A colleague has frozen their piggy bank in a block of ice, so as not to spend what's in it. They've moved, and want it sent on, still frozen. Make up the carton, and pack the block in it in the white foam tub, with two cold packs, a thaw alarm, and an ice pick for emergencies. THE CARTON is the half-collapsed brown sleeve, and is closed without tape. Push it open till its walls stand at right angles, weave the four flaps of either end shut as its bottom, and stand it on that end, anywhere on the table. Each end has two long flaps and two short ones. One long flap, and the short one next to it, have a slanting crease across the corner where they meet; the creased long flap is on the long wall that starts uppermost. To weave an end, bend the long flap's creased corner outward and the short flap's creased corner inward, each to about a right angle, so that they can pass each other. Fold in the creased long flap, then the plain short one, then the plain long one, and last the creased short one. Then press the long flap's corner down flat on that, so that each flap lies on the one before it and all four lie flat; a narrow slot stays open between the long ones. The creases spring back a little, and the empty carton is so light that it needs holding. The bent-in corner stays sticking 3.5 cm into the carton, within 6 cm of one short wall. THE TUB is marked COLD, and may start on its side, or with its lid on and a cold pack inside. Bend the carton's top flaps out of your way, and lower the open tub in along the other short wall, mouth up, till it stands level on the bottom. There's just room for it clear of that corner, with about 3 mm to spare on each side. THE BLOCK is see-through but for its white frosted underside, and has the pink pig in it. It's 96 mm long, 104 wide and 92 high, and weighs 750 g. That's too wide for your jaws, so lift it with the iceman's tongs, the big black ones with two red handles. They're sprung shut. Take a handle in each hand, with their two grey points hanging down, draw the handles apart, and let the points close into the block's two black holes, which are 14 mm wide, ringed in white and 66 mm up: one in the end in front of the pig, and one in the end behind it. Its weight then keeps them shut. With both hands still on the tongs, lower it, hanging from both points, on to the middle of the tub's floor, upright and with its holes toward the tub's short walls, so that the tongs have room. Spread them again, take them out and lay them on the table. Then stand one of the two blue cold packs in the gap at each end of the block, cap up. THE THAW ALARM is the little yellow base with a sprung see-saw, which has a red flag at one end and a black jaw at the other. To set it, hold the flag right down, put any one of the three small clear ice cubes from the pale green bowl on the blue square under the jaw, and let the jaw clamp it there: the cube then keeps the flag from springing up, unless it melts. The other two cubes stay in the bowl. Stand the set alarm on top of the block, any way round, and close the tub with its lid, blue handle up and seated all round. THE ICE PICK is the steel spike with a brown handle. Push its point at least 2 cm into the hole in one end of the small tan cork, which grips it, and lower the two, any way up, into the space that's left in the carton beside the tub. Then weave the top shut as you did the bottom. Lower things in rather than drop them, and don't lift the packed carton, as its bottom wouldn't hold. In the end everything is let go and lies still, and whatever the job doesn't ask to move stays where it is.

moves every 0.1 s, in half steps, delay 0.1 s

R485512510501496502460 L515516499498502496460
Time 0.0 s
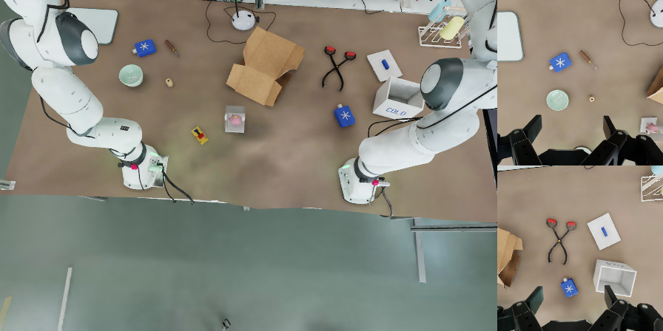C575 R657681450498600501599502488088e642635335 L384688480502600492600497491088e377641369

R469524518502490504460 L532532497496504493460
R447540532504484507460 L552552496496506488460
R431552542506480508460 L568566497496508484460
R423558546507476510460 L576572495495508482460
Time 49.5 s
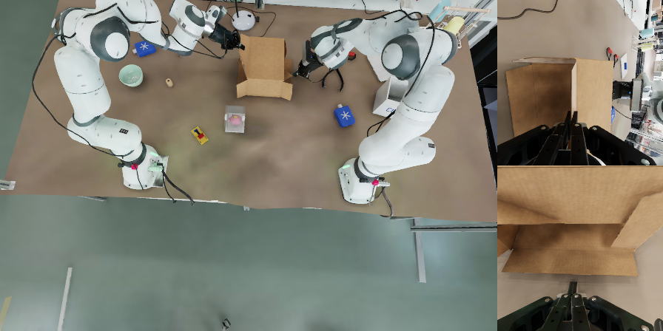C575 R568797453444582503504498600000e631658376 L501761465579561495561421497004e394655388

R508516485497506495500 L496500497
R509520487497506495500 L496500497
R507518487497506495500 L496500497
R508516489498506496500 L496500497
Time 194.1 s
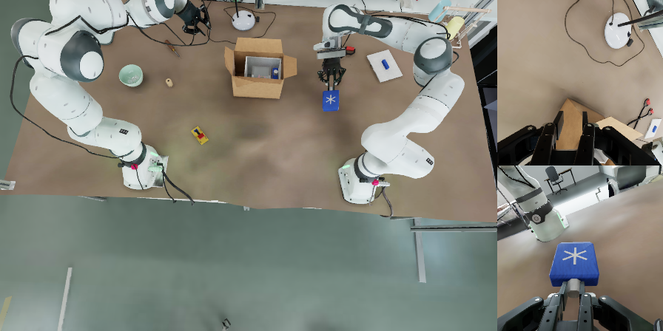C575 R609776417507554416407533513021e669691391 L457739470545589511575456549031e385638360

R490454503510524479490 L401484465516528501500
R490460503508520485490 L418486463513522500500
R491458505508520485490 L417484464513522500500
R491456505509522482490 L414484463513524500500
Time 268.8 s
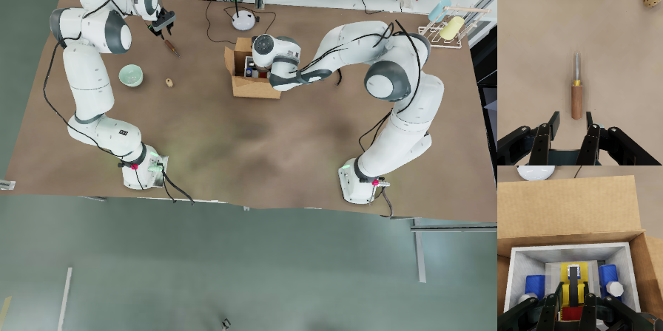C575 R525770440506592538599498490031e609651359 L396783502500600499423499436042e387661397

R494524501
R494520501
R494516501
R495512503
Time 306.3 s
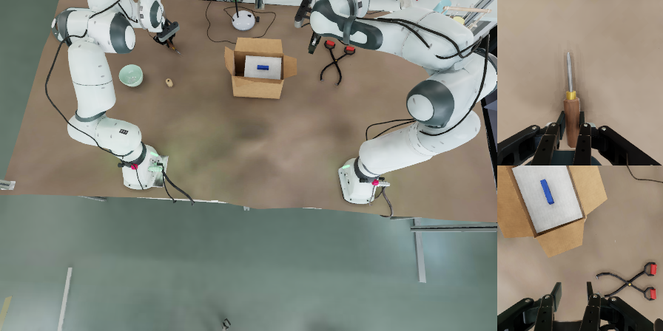C575 R578726437501600502539497592040e630635330 L396799502501600501429501430023e387668402

R596474476498514501500 L495482482498474501490
R603472477498514501500 L495482478498470501490
R586476479499512503500 L495482478498474501490
R587476476499512503500 L496482475498472501490
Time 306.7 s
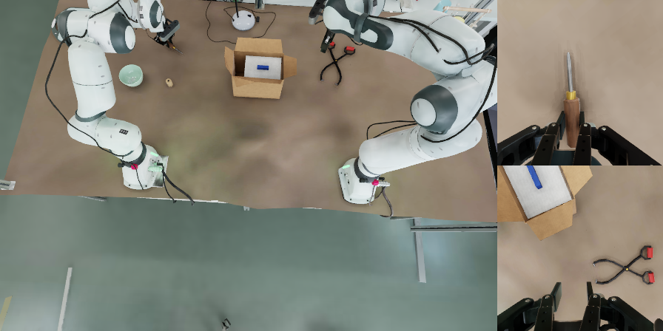C575 R591724436502600501545498589040e632634325 L396799502500600501438501422023e387668402

R590476474499512503500 L497482472498470501490
R599474474499514503500 L498482470498466501490
R580476477499512503500 L498482470497474499490
R573478476499510503500 L499482467497468499490
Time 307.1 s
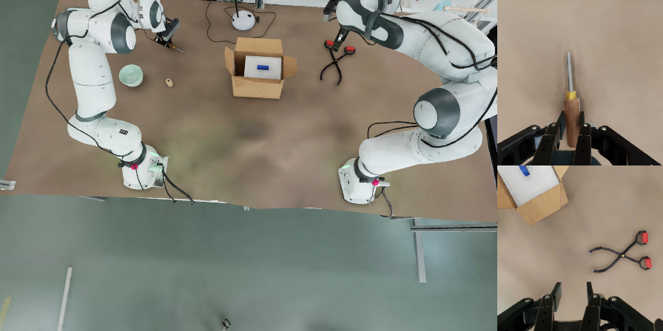C575 R603722435502600501551499586040e634634321 L395799502500600500449500414023e388667402

R566478475499510503500 L496482466497460499490
R547484478502506504500 L495480464498452501490
R532486479 L496480462498448501490
R519490479 L496480462500448500490
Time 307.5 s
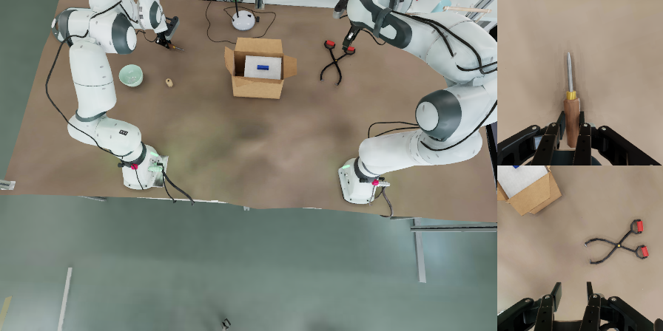C575 R610720435502600500554499584040e634634319 L394799500500600500468500405023e389667401

R511490481 L496480462500448500490
R510492484 L495484464500452500490e524472472
R510492484 L496486466500458500490e523476475
R510492484 L497498472500470500490
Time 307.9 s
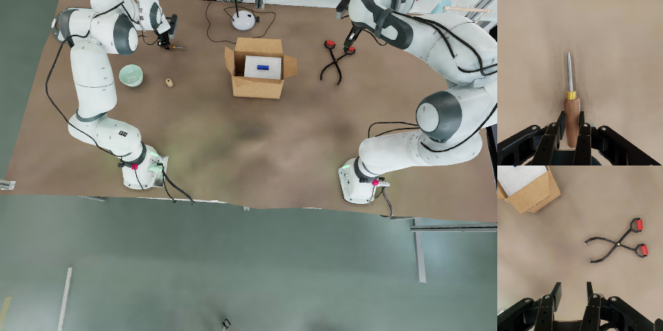C575 R610720434502600500554499584040e635634318 L394800498500600499491499400022e390666400

R508490485 L501506475500480500490
R509490487 L500504478500488500490
R509490487 L497502481500492500490
R509490487 L497502481500494500520
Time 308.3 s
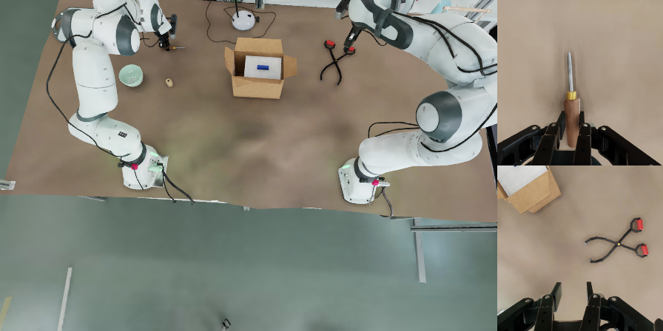C575 R610720434502600500554499584040e635634318 L394800498500600499497499400022e392666400

R509490487 L497502481500494500520
R509490487 L497502481500494500520
R509490487 L498500483500496500512
R508494489 L499498485
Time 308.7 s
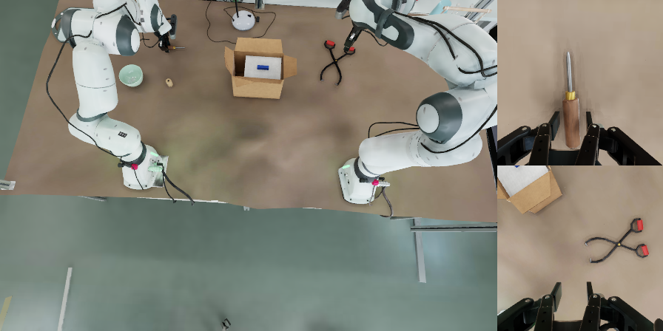C575 R610719433501600501554499584040e635634317 L394801497500600499498499400042e392666400

R505498493 L500496487
R503500496 L500496487
L500496487
L500496487
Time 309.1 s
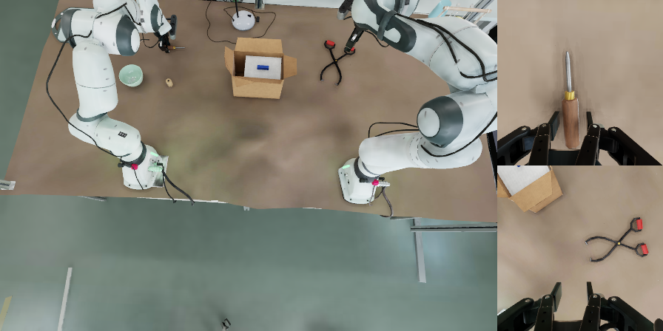C575 R611719432501600501554499584040e635634315 L394801497501600499498499400042e392666400

L498496487
L499494489
L500470491
L501448493
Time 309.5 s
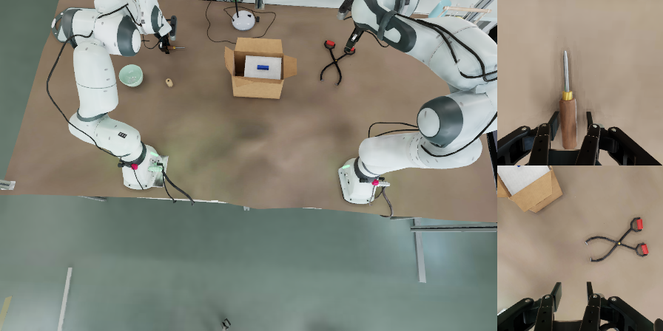C575 R611719432500600501554499584040e635634315 L394801496500600499499499400042e392665399

L496438493502498490500
L492436488499498480500
L483452484496500466500
L473470482497504454500
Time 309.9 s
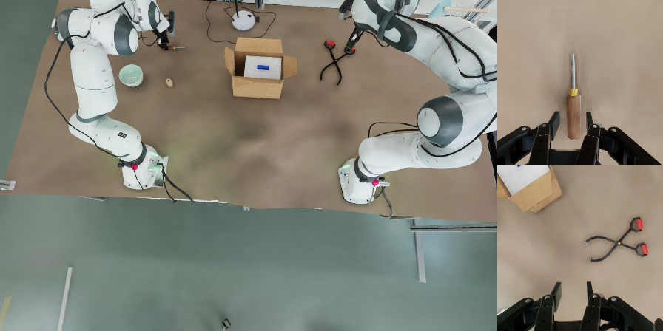C575 R611719432500600501554499584040e635634315 L393795497507600501501501400042e389663397

L469484484497504445500
L469490487498504443500
L474490489498506443500
L481488494500506442500
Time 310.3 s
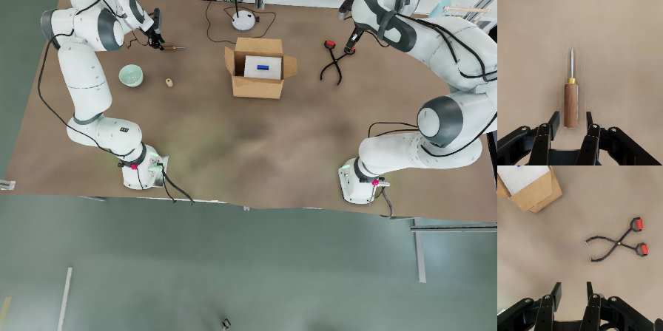C575 R611719432500600501554499584040e635634315 L387794495533594500502499400042e378662398

L486490503501506441500
L486492512501506441500
L485498519503506440500
L482500522503504440500
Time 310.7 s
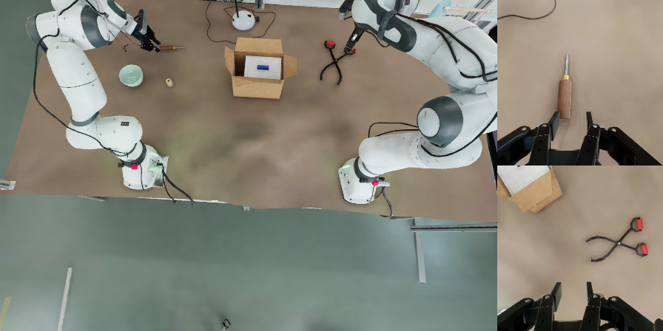C575 R611719432500600501554499584040e635634315 L384793492558582499502498400042e365665400

L481500525503504440500
L481500525505504444500
L486496525504504455500
L488494524506504459500
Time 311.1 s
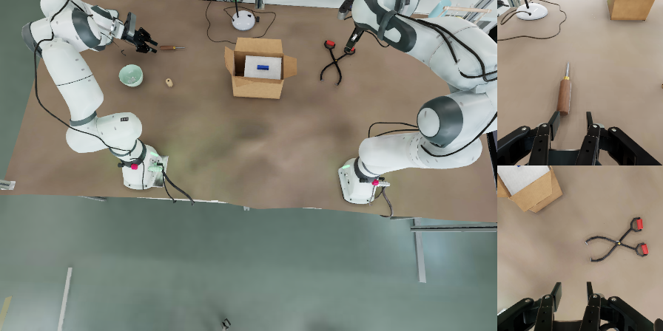C575 R611719432500600501554499584040e635634315 L380794492577564499501497400042e355674403

L491490522505504462500
L491488522506504459500
L490488521506502468500
L488490520505502470500
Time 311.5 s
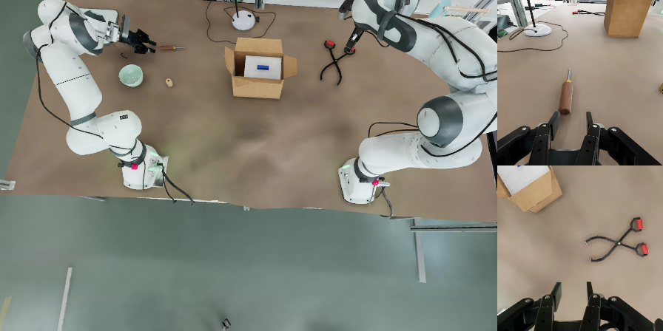C575 R611719432500600501554499584040e635634315 L379794493586551499501497400042e348682405

L487490518506502472500
L492486515506502477500
L494488514507502483500
L496486513507502487500
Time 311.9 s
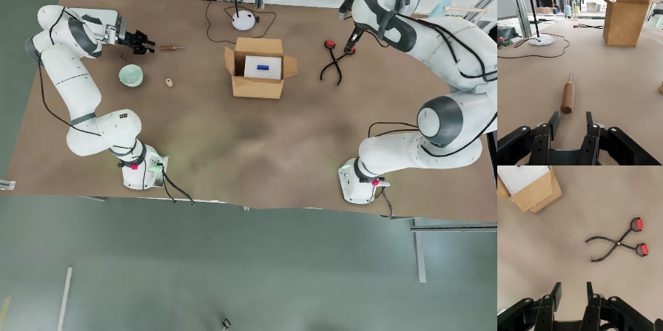C575 R611719432500600501554499584040e635634315 L377795494590544499501497400042e345687406

L497484513506502490500
L498482510505504493500
L497484508505502493500
L497486508505502493500
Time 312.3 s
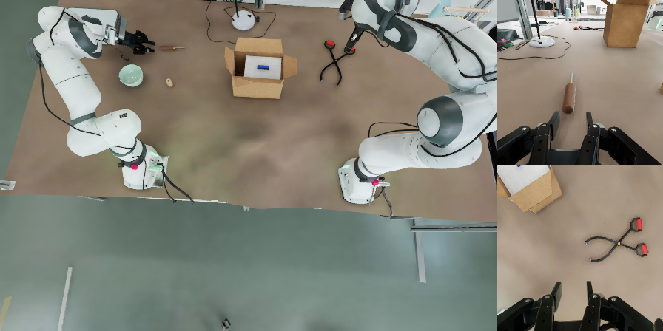C575 R611719432500600501554499584040e635634315 L378795494590543500501498400042e344688406

L496486506505502493500
L496486506505502493500
L496486506505502493500
L496486506505502493500
L496486506505502493500
L496488506504502494500
L496494505502502495500
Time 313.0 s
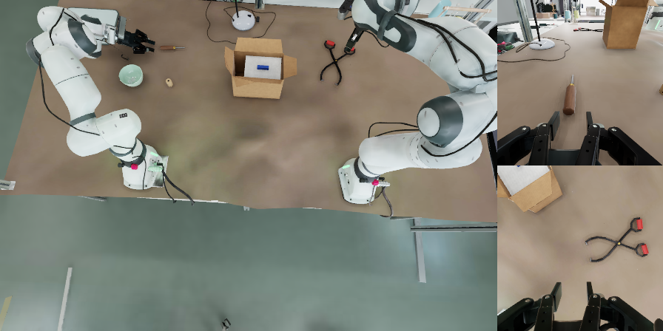C575 R611719432500600501554499584040e635634315 L378793495591542500500499400042e344688406

L497500504
hold
hold
hold
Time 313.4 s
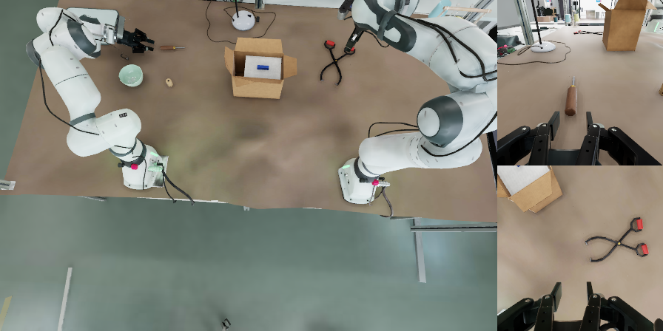C575 R611719432500600501554499584040e635634315 L377793495591541500500499400042e343689406

hold
hold
hold
hold
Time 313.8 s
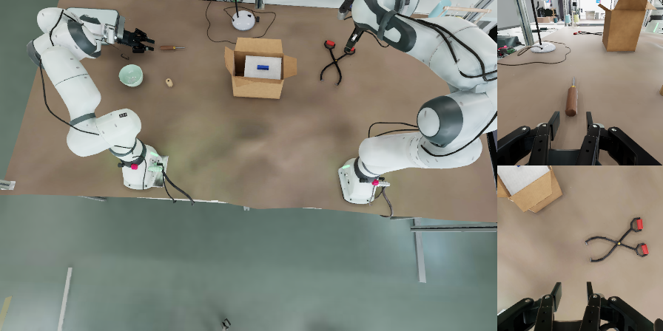C575 R611719432500600501554499584040e635634315 L377793496592540500500500400042e343690407

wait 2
L518504504500498500500
L537506510
L537506510
L541514510499494503500
L540520509499494503500
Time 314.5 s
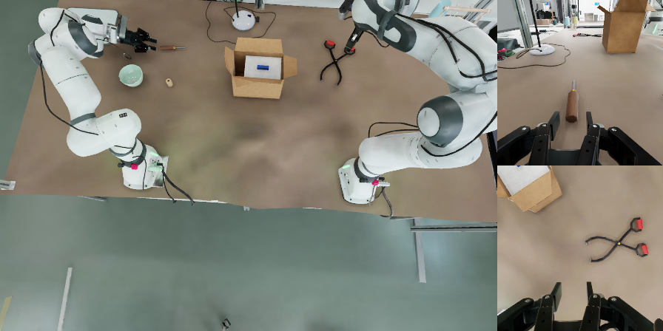C575 R611719432500600501554499584040e635634315 L381793496592539499499500400042e343691407

L540522504497494504500
L539520502497494504500
L534518501497494504500
L525512501499494503500
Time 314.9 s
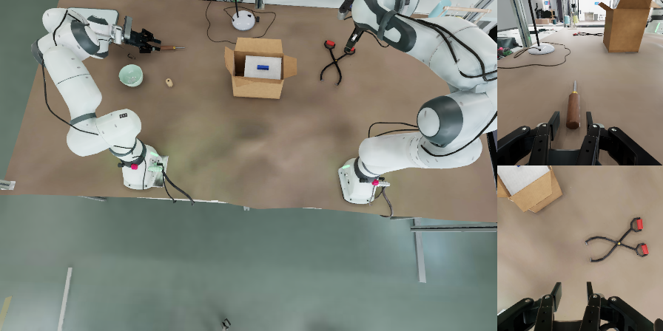C575 R611719432500600501554499584040e635634315 L386796497592539499499500400042e345691408

L521510501499494503500
L520510499499494503500
L522512500499494503500
L524514499499494503500
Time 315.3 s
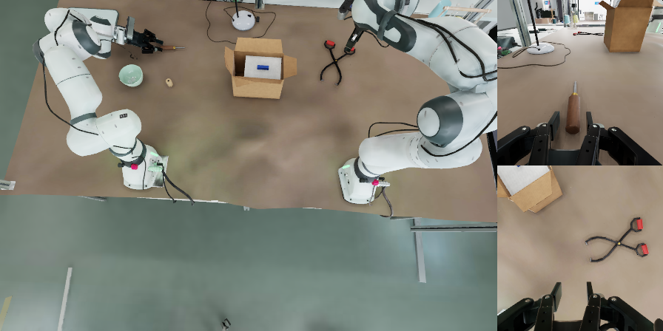C575 R611719432500600501554499584040e635634315 L388796497592539499499500400042e346692409

L522512500499494503500
L517510498499494503500
L513508498499494503500
L508506498500494504500
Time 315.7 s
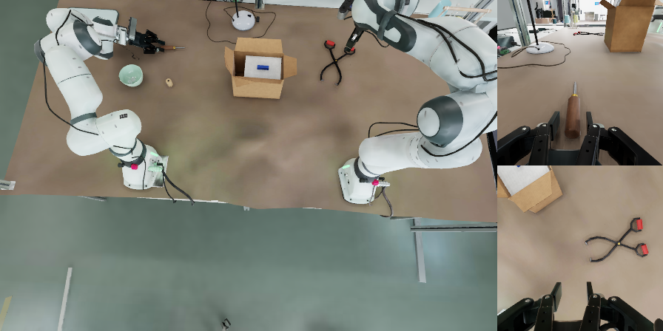C575 R611719432500600501554499584040e635634315 L390797497592539499499500400042e346692409

L506506499500494504500
L508504498499494503500
L508504498
L508504498
L508504498
L508504498
L508504498
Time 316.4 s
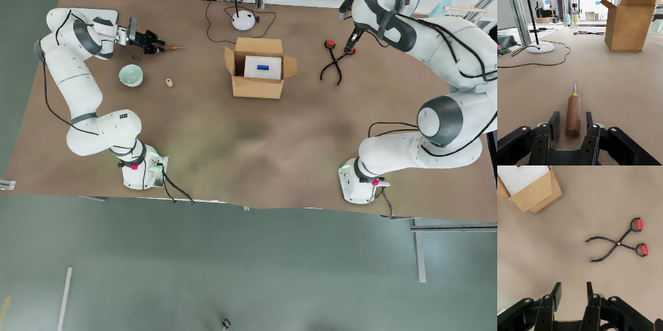C575 R611719432500600501554499584040e635634315 L390798498592539500500500400042e346692409

L507504496
L504500495
L502496495
L497492495
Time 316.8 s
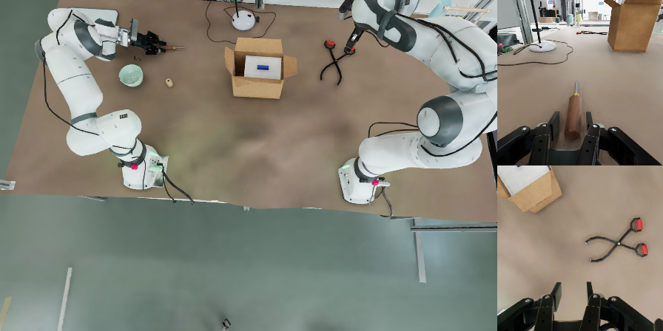C575 R611719432500600501554499584040e635634315 L392799498592539501502499400042e347692409

L495492496
L494494496
L496496497
L496498497
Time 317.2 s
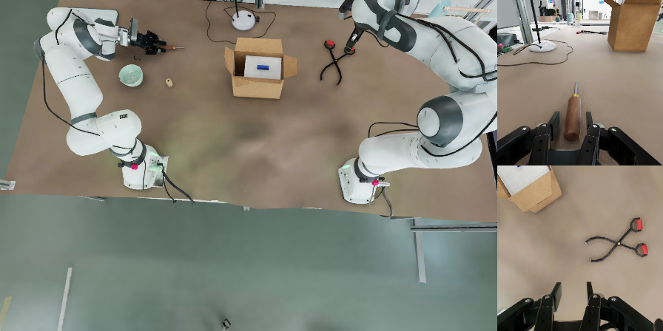C575 R611719432500600501554499584040e635634315 L391798497592540501502499400042e347690409

hold
hold
hold
hold
L500500500500500500460
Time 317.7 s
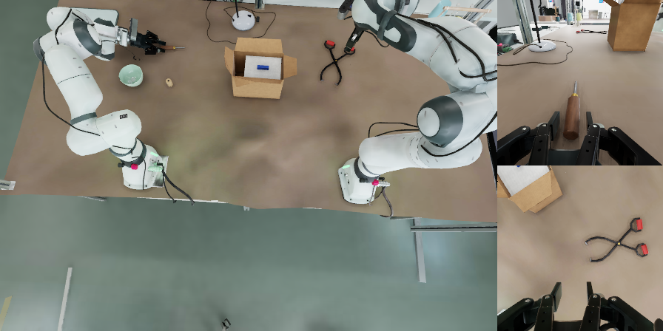C575 R611719432500600501554499584040e635634315 L391798497592540501502499400042e347690409

L500498500500500500460
L500500500500500500460
L500500500500500500475
L500500500500500500478
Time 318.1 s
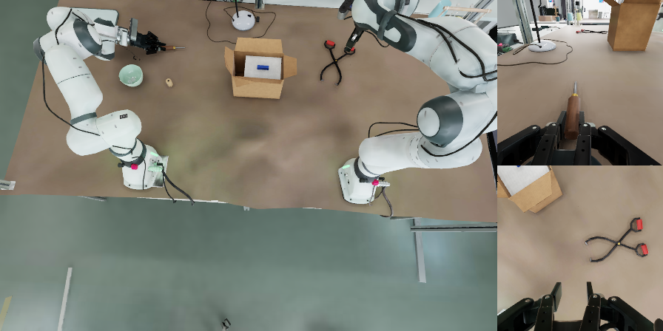C575 R611719432500600501554499584040e635634315 L391798497592540501502499400022e348689408

L500500500500500500478
L500500500500500500478
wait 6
L500476500
L502452499
L503430489489496505490
L504414478479494511490
L509420464464488518490
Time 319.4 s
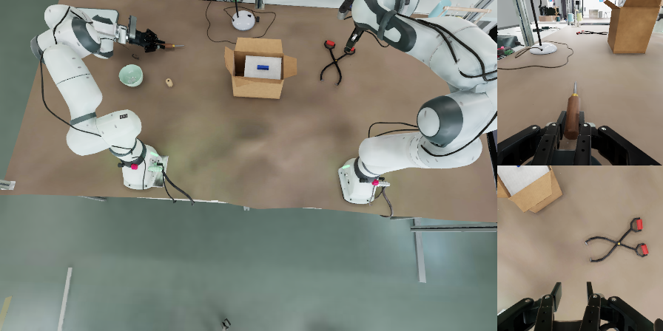C575 R611719432500600501554499584040e635634315 L391791497591542502503497400022e349684406

L510432454455486523490
L511450447451484527490
L510464441449484528490
L508474440448484531490
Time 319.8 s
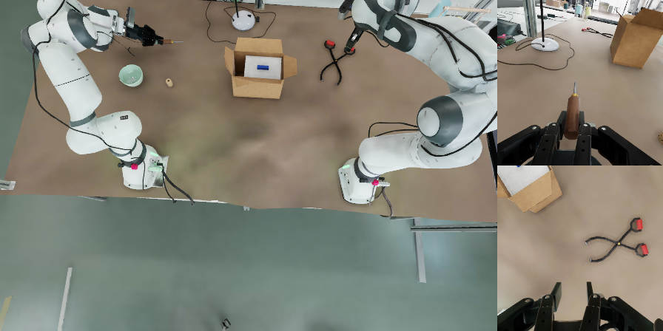C575 R611719432500600501554499584040e635634315 L393781492586550499513477403022e355671401

L506478441448484531490
L502478443451482532490
L503476445451482532490
L501474445452480533490
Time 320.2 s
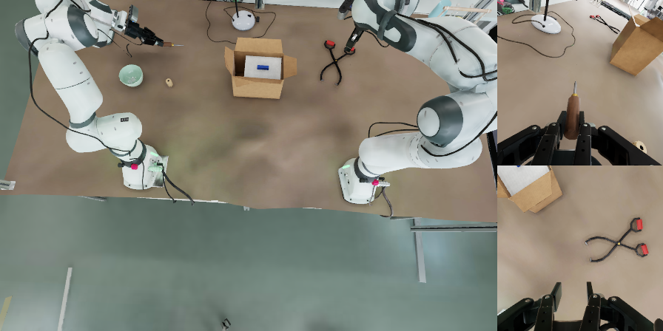C575 R611719432500600501554499584040e635634315 L395777485580560494526457413022e361662396

L502472447452480533490
L502472447455478534490
L501474450455476534490
L501474450457476535490
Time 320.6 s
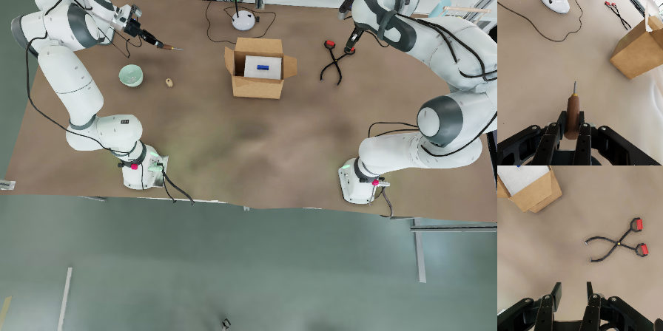C575 R611719432500600501554499584040e635634315 L397773478572569488542444429022e366655390

L500474451458476537490
L500474451461474538490
L499472453462472540490
L499472453465472541490
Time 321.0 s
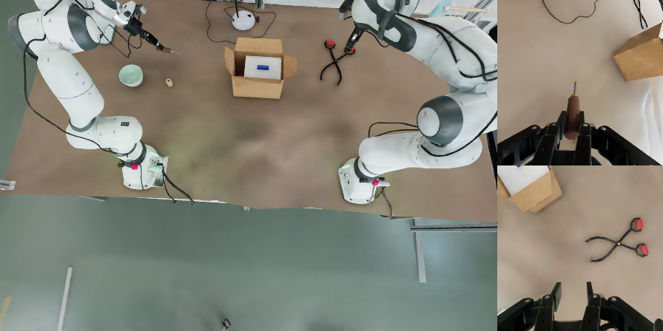C575 R611719432500600501554499584040e635634315 L398769471562576482559439448022e371649384

L497470454465472541490
L498470456467470541490
L496470457467470541490
L496470457470468542490
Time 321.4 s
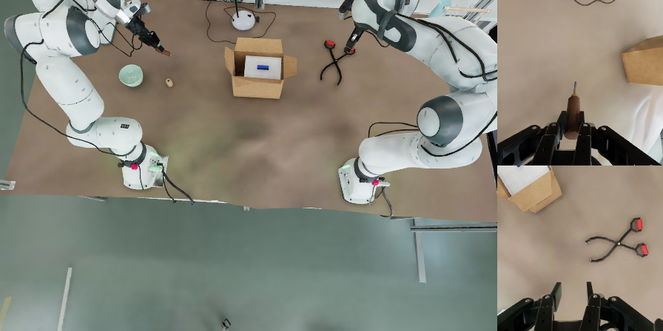C575 R611719432500600501554499584040e635634315 L400764464552582477576443468022e374645377

L496470457471468544490
L496468457473468543490
L494466458473466545490
L494464458475466544490
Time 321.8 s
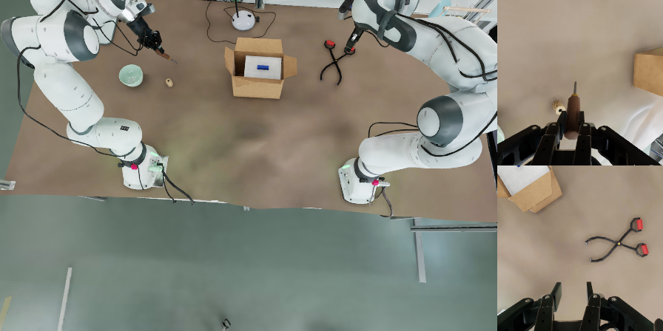C575 R611719432500600501554499584040e635634315 L401760457540587472589456490022e377642371

L493464459476466546490
L493462459478466545490
L493462459479466547490
L492468462479466547490
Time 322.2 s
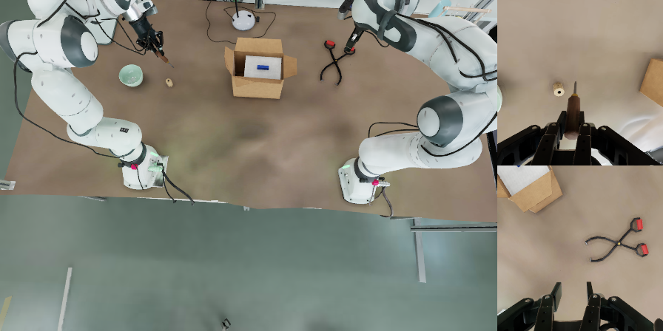C575 R611719432500600501554499584040e635634315 L403755449527590467596476513022e378639365

L492472462479466547490
L490496471482472540490
L489512483488480533490
L487522493491486527490
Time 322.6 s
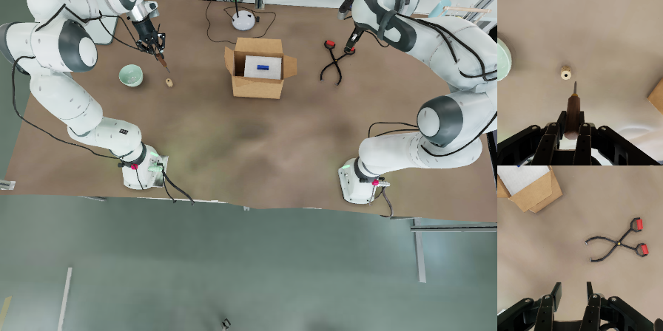C575 R611719432500600501554499584040e635634315 L404754444519591463596491526022e379638363

L485524501495492521490
L485524510499496516490
L485524519500498513490
L487526522502498513490
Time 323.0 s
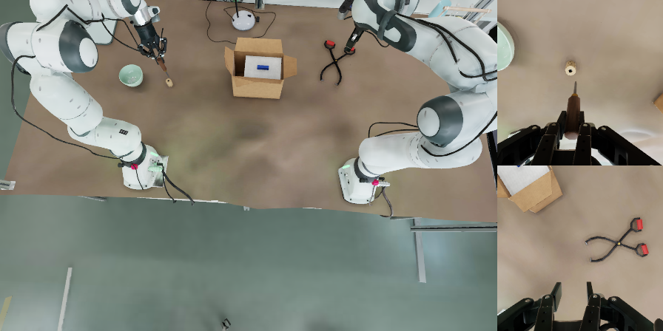C575 R611719432500600501554499584040e635634315 L404757441517590461595495530022e379638363

L488526524502500513490
L488526524502500513490
L488522524499500512490
L490516525499500512490
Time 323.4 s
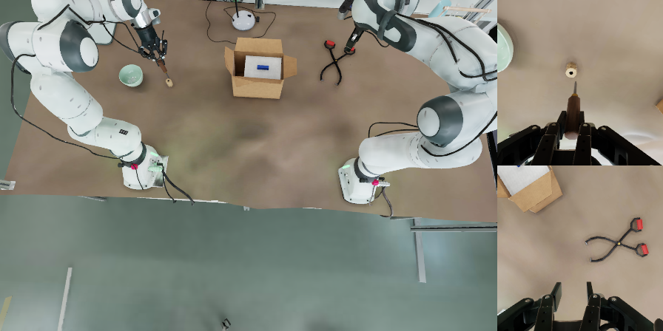C575 R611719432500600501554499584040e635634315 L403760441517591461595495530022e380639364

L490512525501500511490
L489508528501500511490
L491506527501500511490
L490506525501500511490
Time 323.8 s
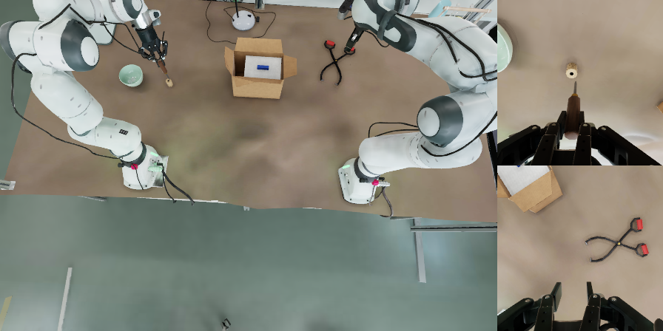C575 R611719432500600501554499584040e635634315 L403761441517590461595496530022e380639364

L490506525501500511490
L490506525501500511490
L490506525501500511490
L490506525501500511490
L492504524501500511490
L496502522501500506490
L498500519
